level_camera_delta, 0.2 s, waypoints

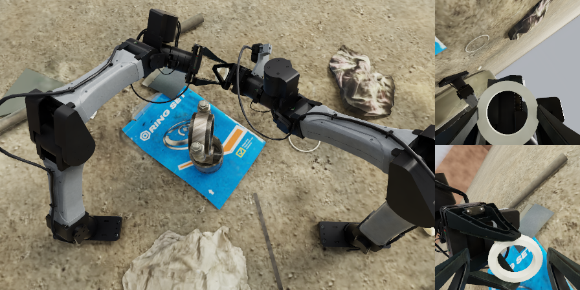R 15 514 376, -71 25 66, 57 75 33, 78. L -3 524 380, 94 32 -12, 30 -57 77, 55. Camera 717, -1 95 30, 100 2 0

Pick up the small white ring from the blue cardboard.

R508497492501499501501 L481486498500502498460
